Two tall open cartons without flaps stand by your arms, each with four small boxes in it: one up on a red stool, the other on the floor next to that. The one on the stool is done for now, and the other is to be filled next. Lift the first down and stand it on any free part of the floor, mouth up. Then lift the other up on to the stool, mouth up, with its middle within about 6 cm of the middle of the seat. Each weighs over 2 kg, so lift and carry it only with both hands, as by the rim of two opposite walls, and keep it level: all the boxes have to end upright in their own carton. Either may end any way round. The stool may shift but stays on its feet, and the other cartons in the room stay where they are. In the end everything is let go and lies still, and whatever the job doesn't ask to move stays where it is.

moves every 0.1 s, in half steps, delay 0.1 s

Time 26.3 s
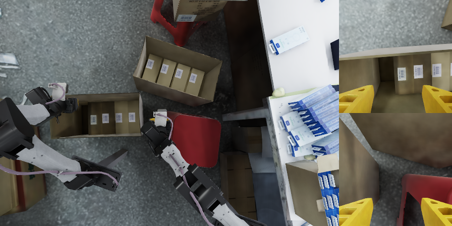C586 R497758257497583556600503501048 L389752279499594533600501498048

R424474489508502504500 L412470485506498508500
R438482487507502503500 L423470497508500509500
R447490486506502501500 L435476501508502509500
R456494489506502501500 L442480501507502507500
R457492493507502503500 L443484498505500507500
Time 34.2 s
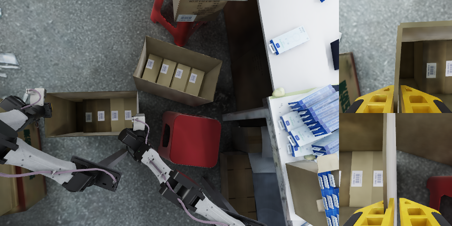C586 R471767255490579561600509504004 L362755276491593535600510501004

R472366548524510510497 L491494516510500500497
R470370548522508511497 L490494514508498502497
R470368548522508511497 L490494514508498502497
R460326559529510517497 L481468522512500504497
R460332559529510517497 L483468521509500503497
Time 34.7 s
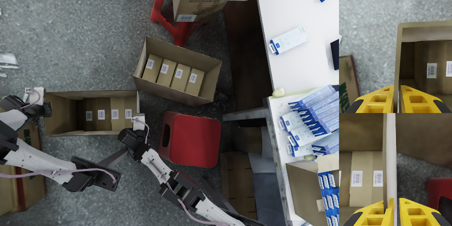C586 R472764256492577563600507503004 L362754277492592539600508501004

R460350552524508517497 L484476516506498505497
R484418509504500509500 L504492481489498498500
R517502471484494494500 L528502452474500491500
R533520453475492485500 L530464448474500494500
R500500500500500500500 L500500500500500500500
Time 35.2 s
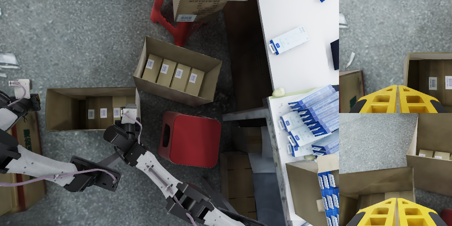C586 R466724267490562578598517499000 L357732285488586550599512504000

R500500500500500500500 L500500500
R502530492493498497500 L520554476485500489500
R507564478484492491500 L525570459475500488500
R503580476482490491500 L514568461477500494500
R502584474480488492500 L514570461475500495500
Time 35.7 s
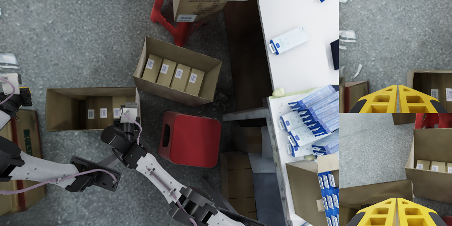C586 R466713271492554584598521496000 L356723290486579559599513505000

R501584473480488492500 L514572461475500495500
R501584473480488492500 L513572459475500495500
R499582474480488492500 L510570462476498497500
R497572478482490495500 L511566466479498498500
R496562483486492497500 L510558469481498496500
